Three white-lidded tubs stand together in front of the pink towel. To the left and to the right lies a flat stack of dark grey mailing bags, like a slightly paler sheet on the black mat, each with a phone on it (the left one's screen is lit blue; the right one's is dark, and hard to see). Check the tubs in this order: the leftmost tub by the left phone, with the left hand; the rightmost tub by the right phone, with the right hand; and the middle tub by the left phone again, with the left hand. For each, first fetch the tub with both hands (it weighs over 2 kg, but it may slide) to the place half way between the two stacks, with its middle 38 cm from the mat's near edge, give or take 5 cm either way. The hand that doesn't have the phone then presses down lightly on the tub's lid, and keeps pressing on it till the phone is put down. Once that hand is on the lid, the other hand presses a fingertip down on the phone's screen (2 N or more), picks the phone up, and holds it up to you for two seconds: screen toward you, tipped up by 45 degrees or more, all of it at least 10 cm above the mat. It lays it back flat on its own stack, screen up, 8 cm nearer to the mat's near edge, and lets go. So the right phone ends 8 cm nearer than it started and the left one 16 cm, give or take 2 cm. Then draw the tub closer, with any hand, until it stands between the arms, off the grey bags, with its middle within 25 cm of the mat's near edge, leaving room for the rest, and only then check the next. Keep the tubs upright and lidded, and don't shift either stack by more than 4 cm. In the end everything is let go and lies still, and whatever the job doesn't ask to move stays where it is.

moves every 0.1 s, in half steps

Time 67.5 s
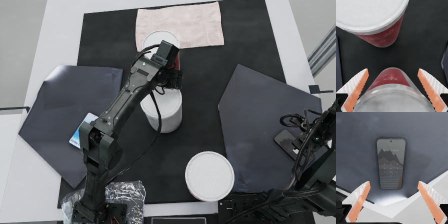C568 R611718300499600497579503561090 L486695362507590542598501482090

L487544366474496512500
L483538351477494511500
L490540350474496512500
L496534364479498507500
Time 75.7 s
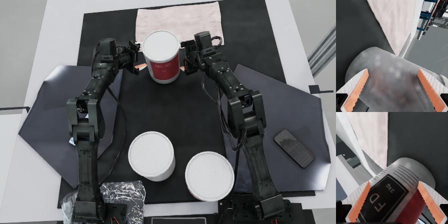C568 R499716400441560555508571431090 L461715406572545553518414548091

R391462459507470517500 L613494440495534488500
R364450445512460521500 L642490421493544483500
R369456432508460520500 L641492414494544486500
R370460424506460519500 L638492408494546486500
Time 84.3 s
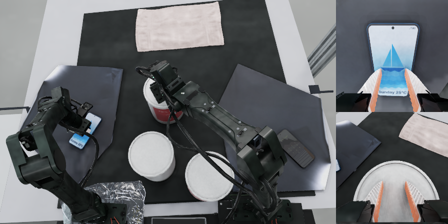C568 R481689352462573557585502553041 L395733326498600501588502453042

R514530489492500494500 L504522497495500497500
R514530489492500494500 L504522497495500497500
R514530489493500492500 L502522496495500497500
R513530487493500492500 L502518496
R513530488492500494500 L502518496
R514530489493500492500 L500500500
R514530489493500492500 L500480504
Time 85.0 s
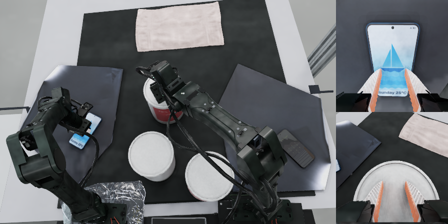C568 R481689352462573557585502553041 L395733325499600499588501453042

R513530488492500494500 L500480504496500498531
R514530489492500494500 L496482512502500501531
R513530488493500492500 L496490512504500502532
R513530487491500491500 L497492510504500502519
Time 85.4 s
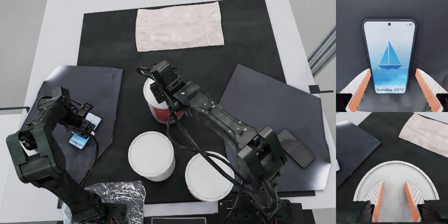C568 R481689352462573557585502553041 L395733324499600497588499453086

R513530488493500492500 L497502510504500502509
R513528491492500494500 L498510508
R513528491492500494500 L499520506
R512528490492500494500 L502530501
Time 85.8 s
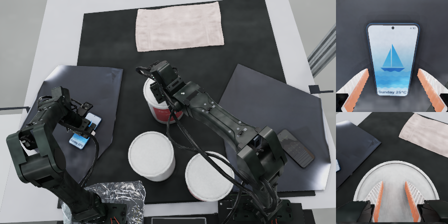C568 R481689352462573557585502553041 L395734326498600499588501453090

R510528489492500494500 L504526497
R510528489492500494500 L504516496
R512528490492500494500 L504508497
R512528490492500494500 L503506499
R512528490492500494500 L503506499
R512528490492500494500 L503504499
R510528489492500494500 L503506499
R510528489492500494500 L503504499
R512528490492500494500 L503504499
R512528490492500494500 L503504499
R512528490492500494500 L503504499
R510528489492500494500 L503504499
R510528489492500494500 L501504498
R512528490492500494500
R512528490492500494500
R512528490492500494500 L501502498500500500494
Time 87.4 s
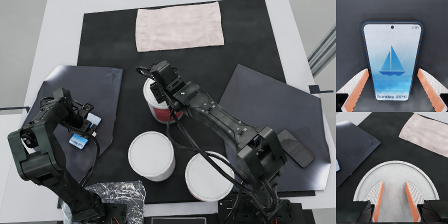C568 R481689352462573557585502553041 L395736325499600498588500453089

R510528489492500494500 L501502498500500500494
R510528489492500494500 L501502498500500500488
R512528490492500494500 L498502499500500500488
R512528490492500494500 L496502498499500502488
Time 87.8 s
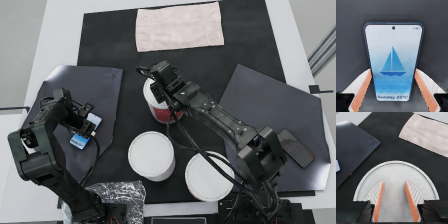C568 R481689352462573557585502553041 L395736325500600499588500453077

R512528490492500494500 L499502497499500502488
R510528489492500494500 L499502497499500502494
R510528489492500494500 L497502496499500502494
R510528489492500494500 L497496496499500502494
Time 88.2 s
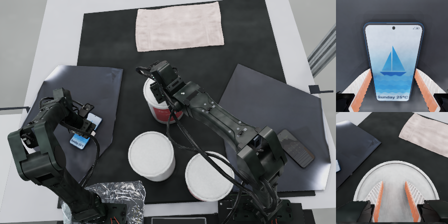C568 R481689352462573557585502553041 L395736325500600499588500453077

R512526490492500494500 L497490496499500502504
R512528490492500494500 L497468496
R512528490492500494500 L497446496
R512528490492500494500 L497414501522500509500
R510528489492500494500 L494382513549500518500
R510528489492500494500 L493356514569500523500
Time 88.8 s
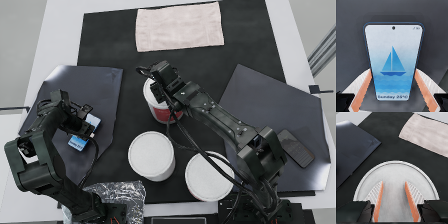C568 R481689352462573557585502553041 L396731323498600503588503453077

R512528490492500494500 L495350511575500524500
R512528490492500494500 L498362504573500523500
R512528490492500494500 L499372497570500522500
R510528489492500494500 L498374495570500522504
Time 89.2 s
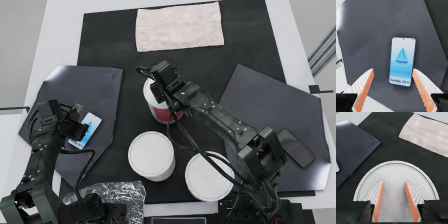C568 R481689352462573557585502553041 L396708324483586548585538462070

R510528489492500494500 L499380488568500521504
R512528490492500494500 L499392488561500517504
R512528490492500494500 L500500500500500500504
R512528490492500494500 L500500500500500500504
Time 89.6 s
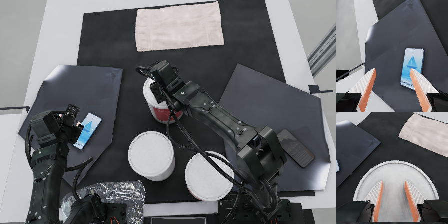C568 R481689352462573557585502553041 L396699323478573564582550472061

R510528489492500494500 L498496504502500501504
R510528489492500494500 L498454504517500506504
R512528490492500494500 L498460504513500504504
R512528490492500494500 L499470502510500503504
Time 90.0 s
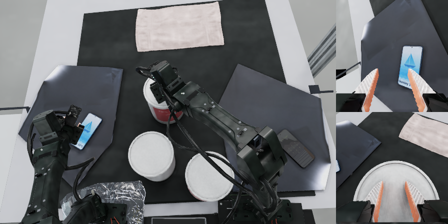C568 R481689352462573557585502553041 L396700323478574564582550471053

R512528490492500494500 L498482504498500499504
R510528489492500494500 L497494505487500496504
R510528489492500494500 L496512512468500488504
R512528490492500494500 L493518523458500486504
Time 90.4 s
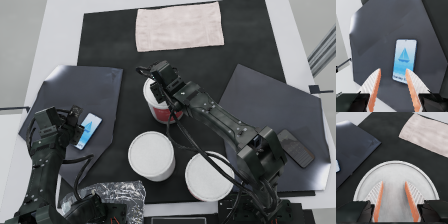C568 R481689352462573557585502553041 L396705321481582553584542465045

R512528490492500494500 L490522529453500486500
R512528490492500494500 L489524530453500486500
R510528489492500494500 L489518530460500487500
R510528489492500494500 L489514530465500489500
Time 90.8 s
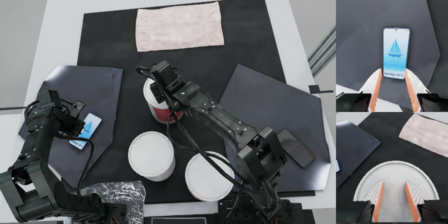C568 R481689352462573557585502553041 L396714323492597521588517455042

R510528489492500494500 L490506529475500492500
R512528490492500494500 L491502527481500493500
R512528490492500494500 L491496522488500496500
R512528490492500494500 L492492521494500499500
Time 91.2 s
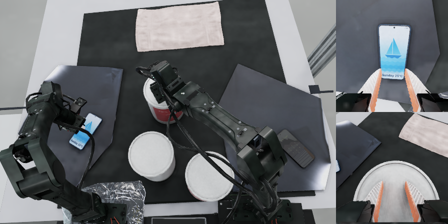C568 R481689352462573557585502553041 L395719325498600504589504454042

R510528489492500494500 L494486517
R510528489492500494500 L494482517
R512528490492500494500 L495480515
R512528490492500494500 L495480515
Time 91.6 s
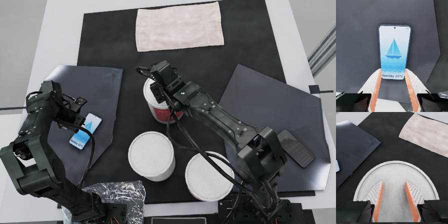C568 R481689352462573557585502553041 L395719325498600503589503454042

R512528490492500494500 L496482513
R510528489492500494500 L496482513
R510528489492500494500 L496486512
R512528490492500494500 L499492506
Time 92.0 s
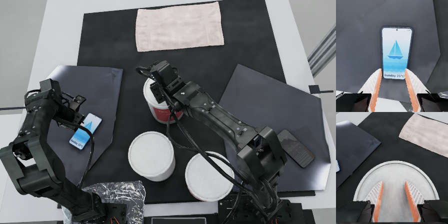C568 R481689352462573557585502553041 L394717327497600504589504454042

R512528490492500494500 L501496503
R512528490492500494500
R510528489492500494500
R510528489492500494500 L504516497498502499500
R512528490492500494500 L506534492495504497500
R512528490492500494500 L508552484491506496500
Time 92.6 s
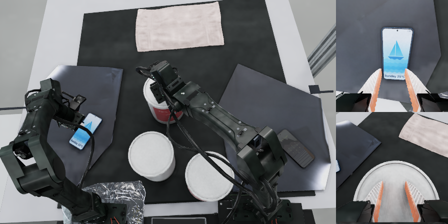C568 R481689352462573557585502553041 L394719327497600504588504454042

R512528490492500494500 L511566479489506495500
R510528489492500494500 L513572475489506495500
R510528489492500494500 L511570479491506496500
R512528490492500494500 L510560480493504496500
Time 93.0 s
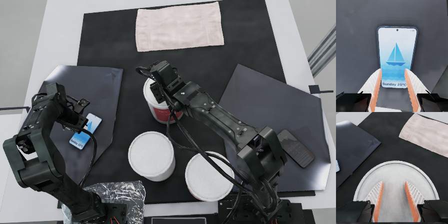C568 R481689352462573557585502553041 L394728327498600501588502453042

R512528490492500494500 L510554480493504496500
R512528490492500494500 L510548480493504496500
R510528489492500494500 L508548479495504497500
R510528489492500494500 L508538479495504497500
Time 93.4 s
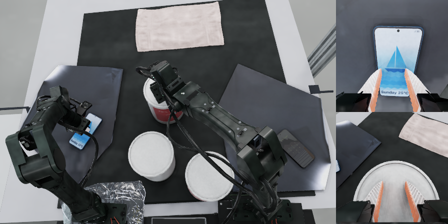C568 R481689352462573557585502553041 L394733327498600501588502453042

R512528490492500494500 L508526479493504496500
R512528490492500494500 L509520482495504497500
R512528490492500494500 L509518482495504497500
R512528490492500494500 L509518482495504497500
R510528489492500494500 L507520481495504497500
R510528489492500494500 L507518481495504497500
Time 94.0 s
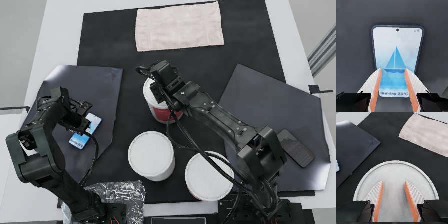C568 R481689352462573557585502553041 L394733326498600501588502452042

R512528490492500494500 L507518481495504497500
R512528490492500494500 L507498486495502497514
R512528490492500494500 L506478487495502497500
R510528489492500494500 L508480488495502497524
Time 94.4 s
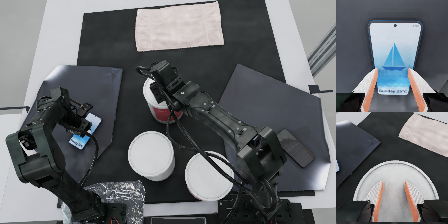C568 R481689352462573557585502553041 L395733324499600497588500452060

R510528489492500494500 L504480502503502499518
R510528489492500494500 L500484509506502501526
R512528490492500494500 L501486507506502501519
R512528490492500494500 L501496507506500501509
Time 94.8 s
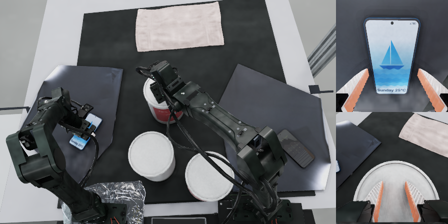C568 R481689352462573557585502553041 L395733323499600496587499452090

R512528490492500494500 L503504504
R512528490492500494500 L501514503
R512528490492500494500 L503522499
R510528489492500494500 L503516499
